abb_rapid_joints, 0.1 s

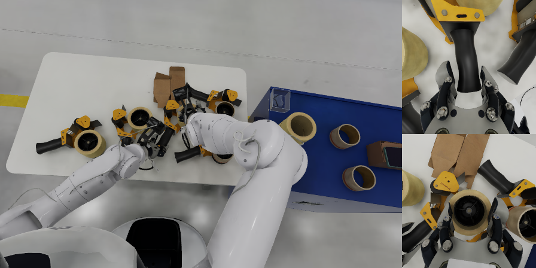R joints -161 61 118 -82 36 14 -11, 561 -232 96, 65 17 -74, 34 -94 8, 80. L joints 53 -90 -35 -71 64 14 -43, 431 -120 39, 47 -46 -76, -59 -80 12, 54. Camera 154 -205 934, 34 -8 -94, -3 -100 8
T_ROB_R: MoveAbsJ [-160.7,61.1,117.7,-81.6,35.6,13.8,-11.1], vmax, fine, tool0;
T_ROB_R: g_MoveTo 80.2;
T_ROB_L: MoveAbsJ [53.2,-90.3,-35.0,-71.0,63.5,13.7,-42.6], vmax, fine, tool0;
T_ROB_L: g_MoveTo 54.0;

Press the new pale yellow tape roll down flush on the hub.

T_ROB_R: MoveAbsJ [-162.3,61.7,117.9,-80.2,35.7,13.3,-11.3], vmax, fine, tool0;
T_ROB_L: g_MoveTo 13.0;
